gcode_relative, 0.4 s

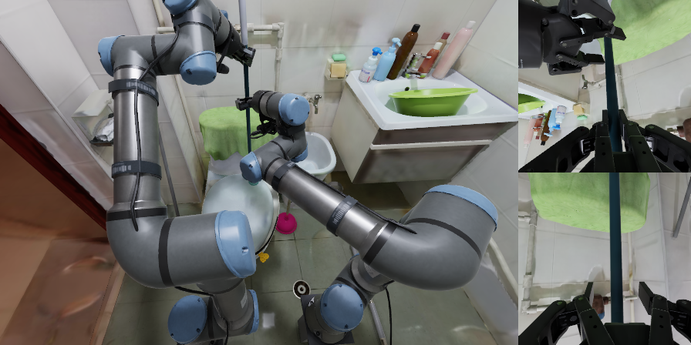R 621 24 955, 84 40 -36, -43 90 0, 62. L 624 21 1085, 62 -41 -67, 56 83 0, 17. Camera -118 26 1369, 67 -4 -74, -6 -100 0

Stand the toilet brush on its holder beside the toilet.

T1 G91 G1 X-62.2 Y-33.2 Z24.9 A0.6 B-0.2 C-0.4 S62.8
T2 G91 G1 X0.0 Y0.0 Z0.0 A0.0 B0.0 C0.0 S0.2
